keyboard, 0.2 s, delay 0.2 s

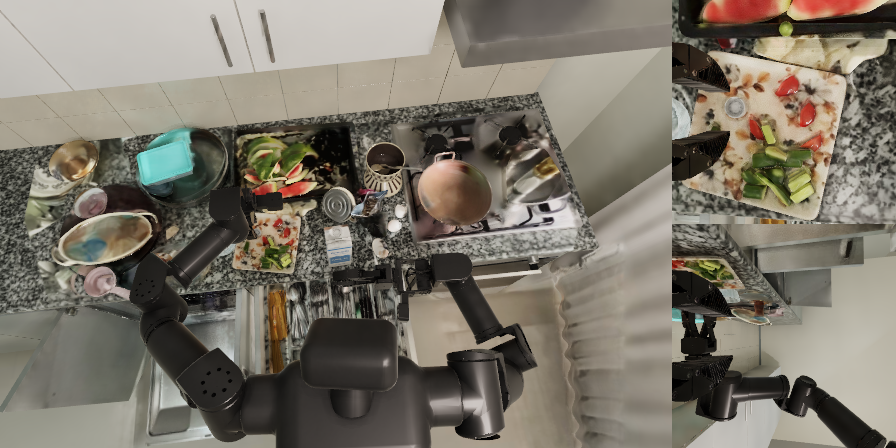R -17 1078 269, -100 0 -3, 0 -100 0, 44. L -298 1185 470, 0 100 0, 13 0 -99, 44. Camera 1262, -2 93 38, 100 2 0

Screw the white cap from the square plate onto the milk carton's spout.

R> x1 L> a1 f6 w3 x1
